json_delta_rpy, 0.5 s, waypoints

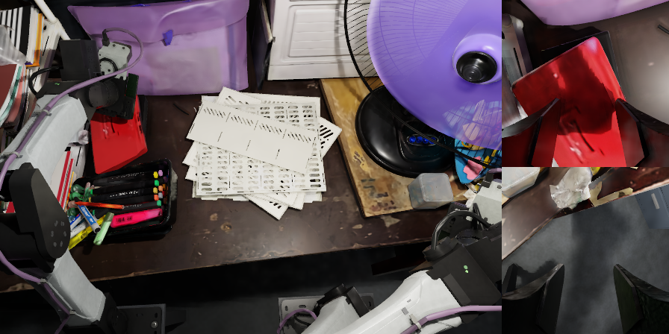R 101 -470 194, 35 -65 -68, -54 -73 42, 54. L 498 235 105, 61 -3 -79, -25 -96 -15, 58. Camera 29 -64 821, 37 -2 -93, -5 -100 0

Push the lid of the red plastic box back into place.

{"right": {"rotation": {"roll": 0.0, "pitch": -0.1, "yaw": 0.0}, "grip": 0.63}, "left": {"position": {"x": -23.3, "y": 1.9, "z": 9.8}, "rotation": {"roll": 6.8, "pitch": 15.3, "yaw": -20.8}, "grip": 0.74}}
